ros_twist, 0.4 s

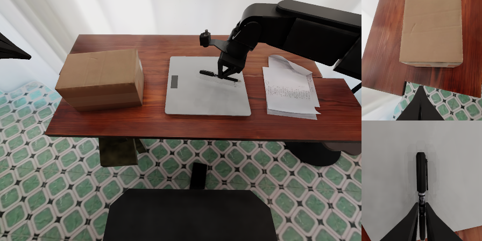R 608 -100 57, 6 21 -98, 95 -31 -1, 10. L 556 422 170, 31 -54 -78, -95 -16 -27, 0. Base. Camera 220 22 432, 50 2 -87, 1 -100 -1

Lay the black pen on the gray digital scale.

right_twist: {linear: {x: -0.009, y: 0.041, z: -0.021}, angular: {x: -0.01, y: 0.01, z: 0.05}}
right_gripper: {position: 0.000}
left_twist: {linear: {x: 0.000, y: 0.000, z: 0.000}, angular: {x: 0.00, y: 0.00, z: 0.00}}
left_gripper: {position: 0.000}
cmd_vel: {linear: {x: 0.000, y: 0.000}, angular: {z: 0.000}}
